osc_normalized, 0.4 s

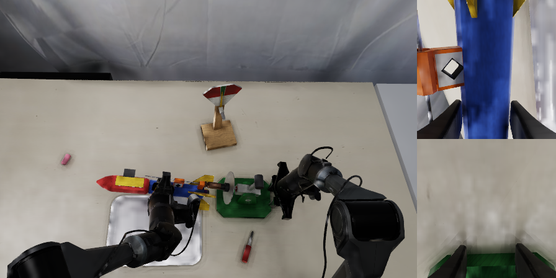R 300 -242 17, 1 24 -97, -100 5 0, 40. L 298 85 93, 76 12 -64, -65 21 -73, 39. Camera -4 -3 926, 48 -5 -88, -2 -100 4

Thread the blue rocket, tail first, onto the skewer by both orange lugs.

[0.000, 0.000, 0.000, 0.000, 0.000, 0.000, 0.18, 0.002, -0.001, 0.000, 0.000, 0.000, 0.000, -0.10]
